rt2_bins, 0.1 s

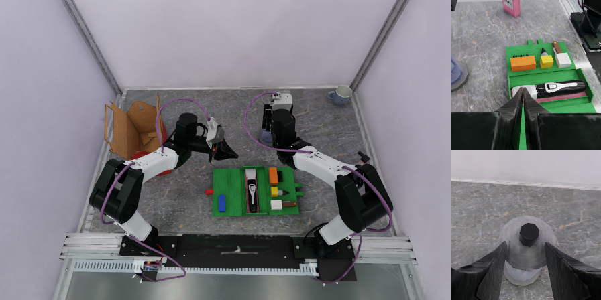R 445 -148 199, 98 1 -22, 1 -100 2, 46. L 279 -4 177, -12 -98 -13, -99 12 2, 0. Camera -153 -5 970, 50 4 -87, 2 -100 -4

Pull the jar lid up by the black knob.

0 128 128 128 128 128 129 114 128 128 128 128 128 128 255
